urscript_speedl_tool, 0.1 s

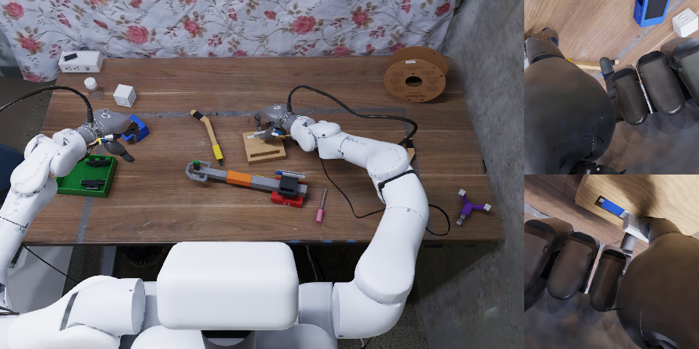R -8 1217 850, -26 97 2, 10 5 -99, 6, tips -47 -156 230, -47 -170 230, -23 -145 131, -4 -146 130, 13 -153 123. L -360 1025 666, 1 100 0, -1 0 100, 57, tips -67 140 220, -67 207 219, -29 158 121, -10 158 117, 5 162 110. Camera 1252, 0 87 50, 100 0 0

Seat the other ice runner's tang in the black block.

speedl(in_tool([0.007, -0.004, -0.001, 0.02, 0.01, 0.02]), a=5) # right
rq_move(255) # right
set_thumb([0.000, 0.000, 0.000]) # right
set_index([0.000, 0.000, 0.000]) # right
set_middle([0.000, 0.000, 0.000]) # right
set_ring([0.000, 0.000, 0.000]) # right
set_little([0.000, 0.000, 0.000]) # right
speedl(in_tool([0.000, 0.000, 0.000, 0.00, 0.00, 0.00]), a=5) # left
rq_move(93) # left
set_thumb([0.000, 0.000, 0.000]) # left
set_index([0.000, 0.000, 0.000]) # left
set_middle([0.000, 0.000, 0.000]) # left
set_ring([0.000, 0.000, 0.000]) # left
set_little([0.000, 0.000, 0.000]) # left
